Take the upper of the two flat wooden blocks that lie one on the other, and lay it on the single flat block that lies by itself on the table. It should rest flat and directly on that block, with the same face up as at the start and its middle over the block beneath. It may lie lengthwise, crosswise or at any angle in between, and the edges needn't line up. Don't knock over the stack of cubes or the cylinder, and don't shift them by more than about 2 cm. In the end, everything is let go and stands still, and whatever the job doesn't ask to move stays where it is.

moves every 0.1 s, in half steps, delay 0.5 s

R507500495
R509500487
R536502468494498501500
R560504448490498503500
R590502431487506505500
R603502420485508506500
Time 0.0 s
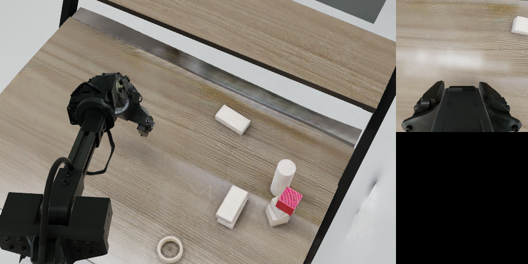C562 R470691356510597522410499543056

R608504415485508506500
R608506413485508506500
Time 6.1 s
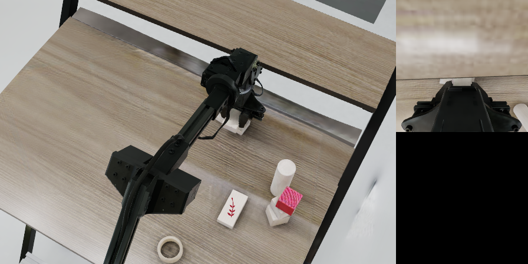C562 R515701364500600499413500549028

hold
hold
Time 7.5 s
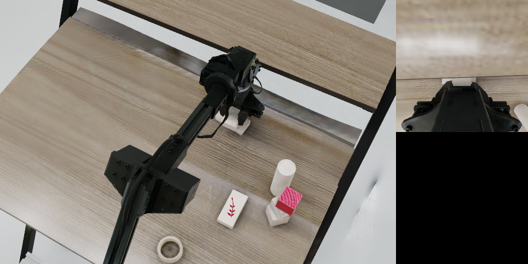C562 R515701365500600500413500549028

R500514502
R500508502
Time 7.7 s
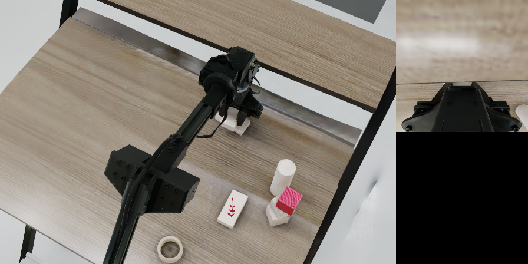C562 R514702365500600499413500549028

R500504502
R500504502
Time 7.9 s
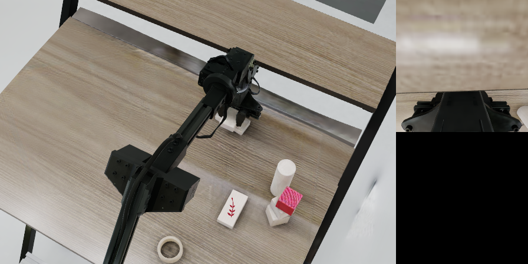C562 R514703365500600499412500548028

hold
R500504502
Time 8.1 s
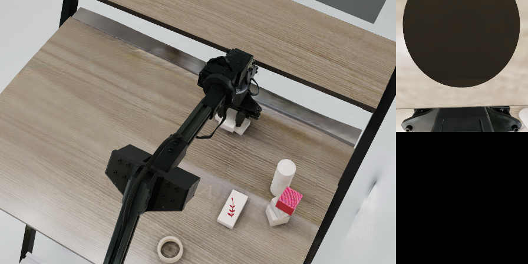C562 R514704366500600500412500548028

hold
hold
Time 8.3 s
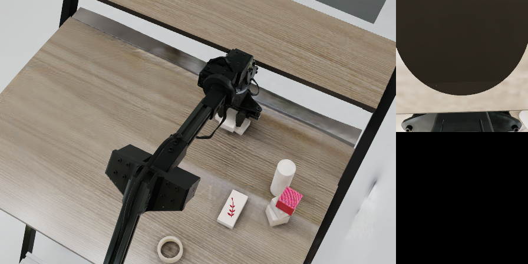C562 R514704366500600500413500548028

hold
R502500500500500498528
R500500500500500498528
R500498500500500500523
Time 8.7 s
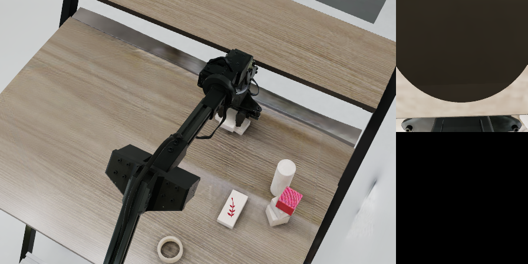C562 R514704366501600500413500548028

R500496498500500500506
R500484498
R500476498
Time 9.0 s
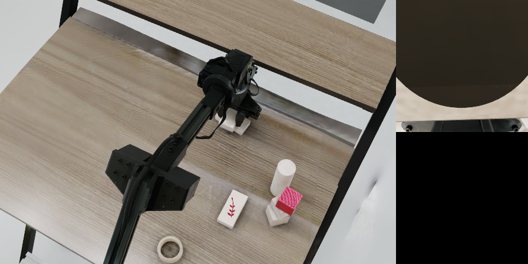C562 R514704366501600501413500549032

R500460500
R502444500
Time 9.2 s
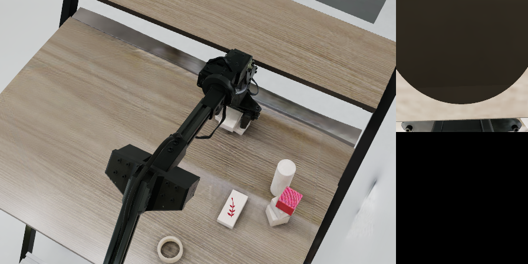C562 R514704367501600501413500549054

R502444502
R504446504
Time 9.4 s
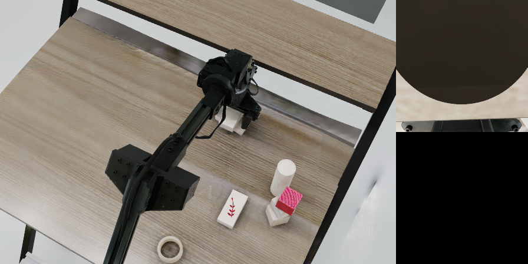C562 R514704366501600501413500549055

R504464502
R502476502
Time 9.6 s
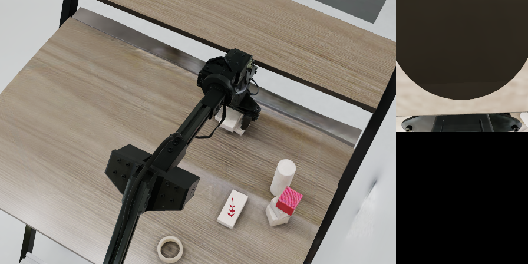C562 R513703365499600498413500549055

R502486500
R502490502
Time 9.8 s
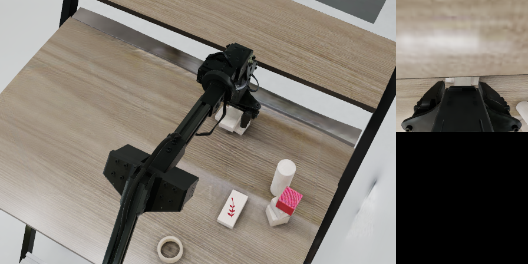C562 R513696365499600498413500549055

R500492502
R502492500
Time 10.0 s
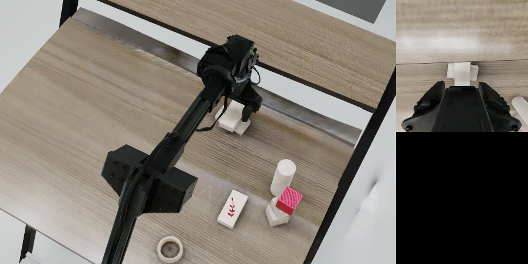C562 R514694366500600499413500549055

R502494500
R502492500
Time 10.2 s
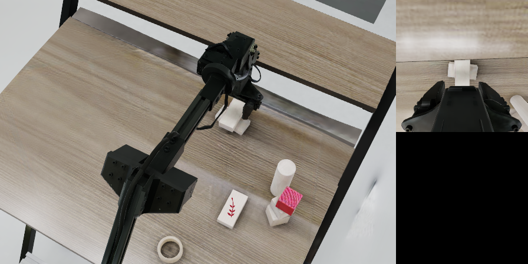C562 R513693366500600499413500549055

R502494500
R500496502
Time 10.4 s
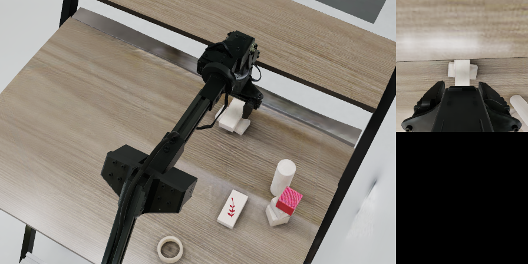C562 R514693366500600499413500549055

hold
hold
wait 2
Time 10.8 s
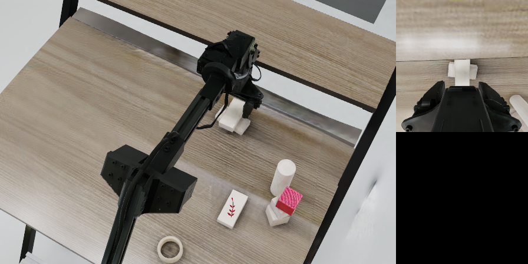C562 R514693366500600499413500549055

hold
hold
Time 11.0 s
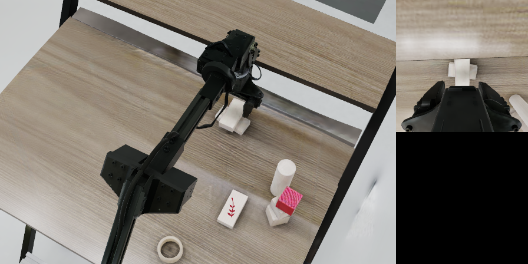C562 R514692366500600500413500549055

hold
hold
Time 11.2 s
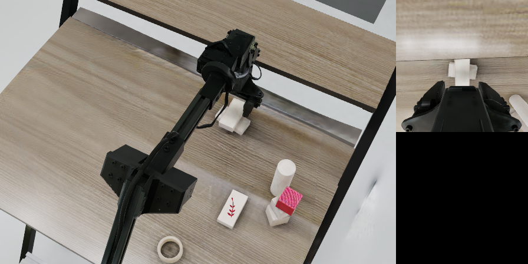C562 R514692366500600500413500549055

hold
hold
